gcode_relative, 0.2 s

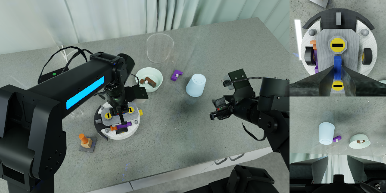R 246 -296 213, 71 6 -70, -9 100 0, 39. L 339 19 119, -1 0 -100, 100 2 -1, 12. Camera 28 15 713, 50 -15 -85, -26 -96 1

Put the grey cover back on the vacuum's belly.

T1 G91 G1 X0.0 Y0.0 Z0.0 A0.0 B0.0 C0.0 S39.9
T2 G91 G1 X3.1 Y-0.6 Z-1.8 A-0.1 B-3.5 C0.4 S0.0
